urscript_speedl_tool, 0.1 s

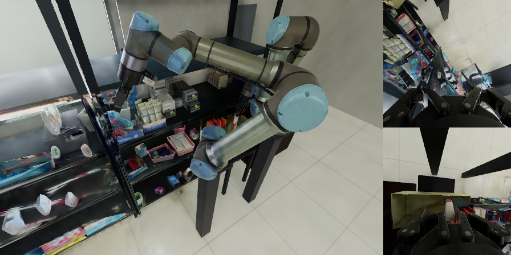R 370 822 1152, -20 98 -9, -79 -22 -58, 30. L -266 376 586, -45 89 0, 0 0 -100, 88. Camera 785, 1 64 77, 100 -1 0

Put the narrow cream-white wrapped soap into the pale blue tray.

speedl(in_tool([0.018, -0.116, -0.055, -0.50, -0.26, 0.07]), a=5) # right
rq_move(255) # right
speedl(in_tool([0.000, 0.000, 0.000, 0.00, 0.00, 0.00]), a=5) # left
rq_move(0) # left
